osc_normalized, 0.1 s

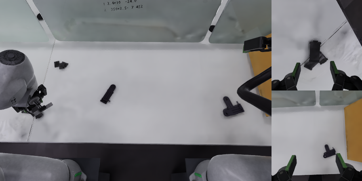R 351 -366 404, 48 1 -88, -1 -100 -1, 90. L 295 474 82, -8 29 -95, -73 64 25, 71. Camera 3 2 849, 43 1 -90, 0 -100 -1

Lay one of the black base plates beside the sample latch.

[0.000, 0.000, 0.000, 0.000, 0.000, 0.000, -0.99, -0.003, 0.001, -0.035, -0.004, 0.000, 0.003, -0.58]
